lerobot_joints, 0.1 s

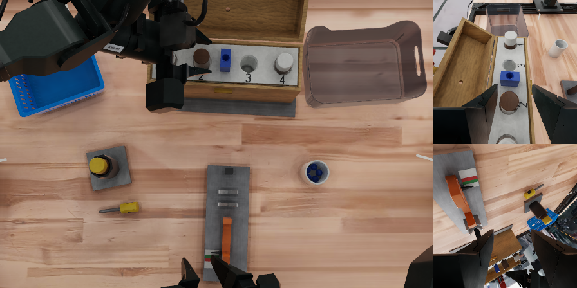R joints 26 136 123 -70 44 -58, -104 28 127, 60 37 -71, -2 89 45, 44. L joints 34 104 78 -20 26 24, 210 21 162, -1 -75 -66, -100 1 1, 41. Camera 2 1 858, 11 0 -99, 0 -100 0
{"right_j1.pos": 26.2, "right_j2.pos": 135.7, "right_j3.pos": 123.3, "right_j4.pos": -70.4, "right_j5.pos": 44.5, "right_j6.pos": -58.4, "right_grip.pos": 55, "left_j1.pos": 34.4, "left_j2.pos": 103.9, "left_j3.pos": 77.5, "left_j4.pos": -20.3, "left_j5.pos": 26.1, "left_j6.pos": 24.3, "left_grip.pos": 51}

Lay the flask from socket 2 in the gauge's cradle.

{"right_j1.pos": 26.2, "right_j2.pos": 135.7, "right_j3.pos": 123.3, "right_j4.pos": -70.4, "right_j5.pos": 44.5, "right_j6.pos": -58.4, "right_grip.pos": 55, "left_j1.pos": 35.5, "left_j2.pos": 103.0, "left_j3.pos": 76.2, "left_j4.pos": -20.5, "left_j5.pos": 26.8, "left_j6.pos": 25.4, "left_grip.pos": 52}
